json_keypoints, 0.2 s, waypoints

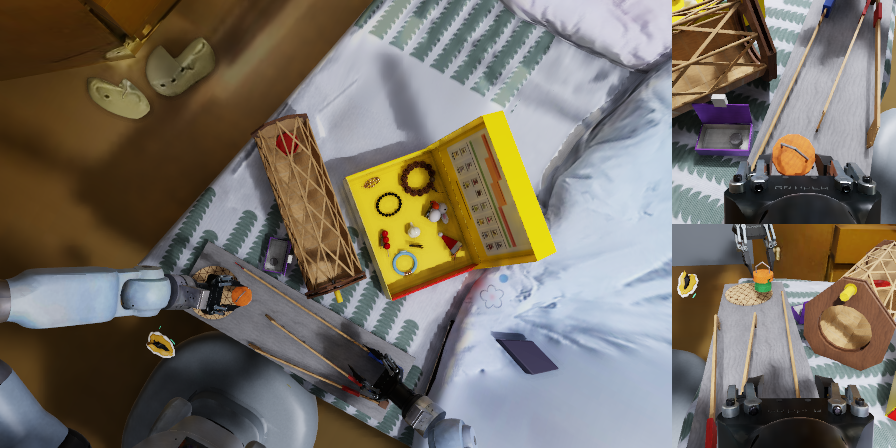R 373 -215 123, 12 83 -55, 99 -13 1, 59. L 360 114 126, 14 -47 -87, -95 -30 1, 49. Camera 570 -40 1460, 5 3 -100, 49 -87 0
{"right": {"points": [358.8, -313.8, 189.4, 333.8, -209.4, 122.7, 412.4, -220.0, 123.8]}, "left": {"points": [343.1, 170.9, 229.8, 327.7, 103.6, 125.8, 393.0, 124.5, 125.3]}}

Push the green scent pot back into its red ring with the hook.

{"right": {"points": [365.9, -341.7, 187.6, 339.7, -240.2, 116.6, 419.2, -251.1, 117.1]}, "left": {"points": [339.0, 178.2, 230.5, 346.1, 117.8, 126.3, 369.6, 125.9, 126.2]}}
